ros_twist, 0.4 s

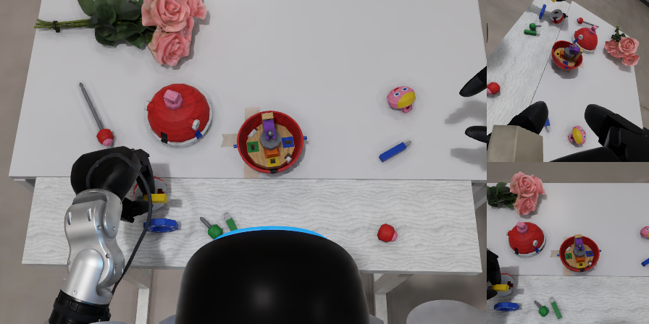R 300 -250 203, 13 82 -55, 89 15 43, 38, tips -11 54 128, -15 99 125, -48 36 55. L 233 186 91, -11 -35 -93, 99 -8 -9, 9, tips 16 77 121, 16 92 126, 51 47 52. Camera -1 2 845, 35 5 -93, -1 -100 -6

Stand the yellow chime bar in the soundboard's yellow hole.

right_twist: {linear: {x: 0.000, y: 0.000, z: 0.000}, angular: {x: 0.00, y: 0.00, z: 0.00}}
right_gripper: {position: 0.044}
right_thumb: {thumb_x: 0.000, thumb_y: 0.000, thumb_z: 0.000}
right_index: {index_x: 0.000, index_y: 0.000, index_z: 0.000}
right_middle: {middle_x: 0.000, middle_y: 0.000, middle_z: 0.000}
left_twist: {linear: {x: 0.056, y: -0.113, z: 0.065}, angular: {x: -0.38, y: 0.15, z: -0.21}}
left_gripper: {position: 0.000}
left_thumb: {thumb_x: 0.000, thumb_y: 0.000, thumb_z: 0.000}
left_index: {index_x: 0.000, index_y: 0.000, index_z: 0.000}
left_middle: {middle_x: 0.000, middle_y: 0.000, middle_z: 0.000}
